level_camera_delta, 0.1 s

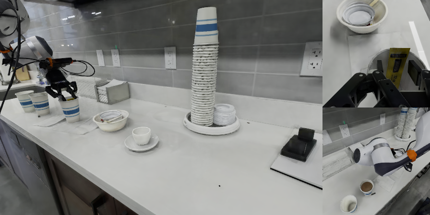R -442 222 796, 59 64 -49, -64 -1 -77, 44. Camera 337, -2 34 94, 100 5 0

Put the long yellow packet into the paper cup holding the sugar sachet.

R500497498500500500499
